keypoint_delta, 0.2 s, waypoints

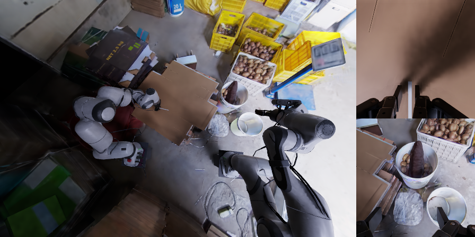R 542 719 237, 5 86 50, 100 -1 -9, 88. L -243 1121 419, 0 100 -1, 25 1 97, 24. Camera 1476, -3 97 26, 100 3 0

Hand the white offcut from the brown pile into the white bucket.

L501506501503500506501501497
